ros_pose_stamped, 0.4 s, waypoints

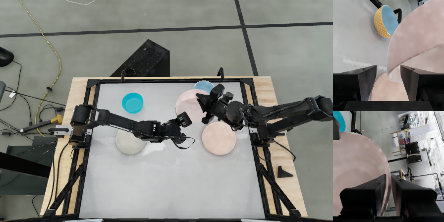R 107 -116 292, 68 71 -15, 30 -9 95, 6. L 75 -65 134, 62 -64 -45, 0 -57 82, 37. Camera -297 5 1016, 42 1 -91, -1 -100 -2
right_pose: {position: {x: 0.1066, y: -0.1155, z: 0.2919}, orientation: {x: 0.380, y: 0.658, z: 0.631, w: 0.155}}
right_gripper: {position: 0.0064}
left_pose: {position: {x: 0.0755, y: -0.0651, z: 0.1344}, orientation: {x: 0.836, y: 0.153, z: 0.292, w: 0.438}}
left_gripper: {position: 0.0371}

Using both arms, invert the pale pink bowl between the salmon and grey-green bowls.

right_pose: {position: {x: 0.1059, y: -0.1155, z: 0.2921}, orientation: {x: 0.377, y: 0.660, z: 0.632, w: 0.152}}
right_gripper: {position: 0.0000}
left_pose: {position: {x: 0.0555, y: -0.0501, z: 0.1442}, orientation: {x: 0.836, y: 0.154, z: 0.293, w: 0.438}}
left_gripper: {position: 0.0376}
